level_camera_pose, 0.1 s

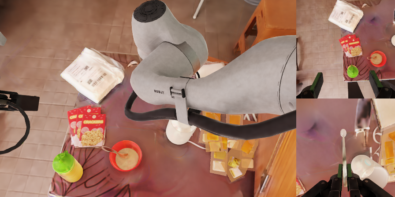R 45 695 430, 12 99 6, 97 -10 -23, 7. L -276 460 258, 6 89 46, 99 0 -14, 86. Camera 849, 0 87 50, 100 0 0
R511674357512599506597490477007 L431615314506589546599500486086

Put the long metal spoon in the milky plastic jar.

R520662345512599490599487493000
